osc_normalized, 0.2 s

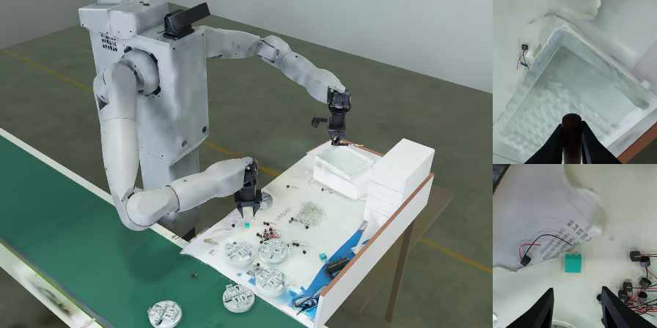R 374 6 61, 0 1 -100, 79 61 1, 39. L 499 470 187, -1 0 -100, -44 90 0, 15. Camera 1230 -1276 1348, -46 68 -56, 83 56 0

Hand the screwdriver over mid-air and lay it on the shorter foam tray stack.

[-0.002, -0.001, -0.010, 0.000, 0.000, 0.000, 0.13, 0.000, -0.002, -0.006, 0.000, 0.000, 0.000, 1.00]
